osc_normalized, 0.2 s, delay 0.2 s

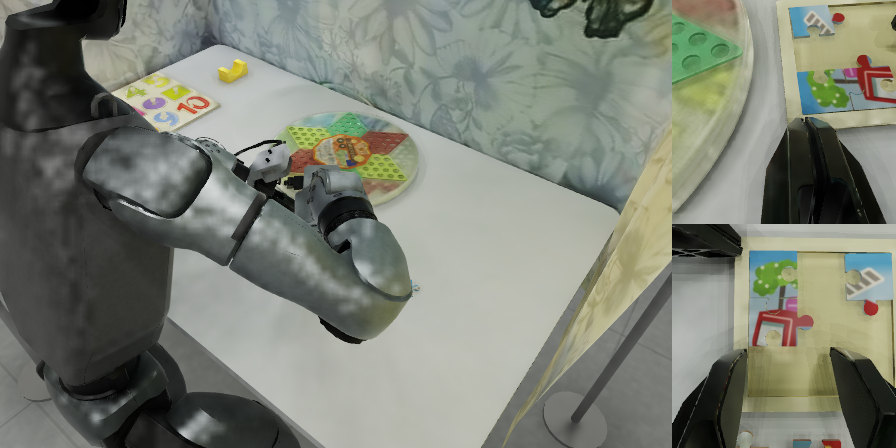R 244 -97 27, 42 34 -84, 62 -78 0, 44. L 273 -23 13, 45 -69 -56, -84 -54 -1, 0. Camera -156 -451 579, 55 46 -70, 64 -77 0

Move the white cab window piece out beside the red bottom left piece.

[0.010, 0.030, -0.019, 0.000, 0.000, 0.000, -0.08, 0.000, 0.000, 0.000, 0.000, 0.000, 0.000, 1.00]
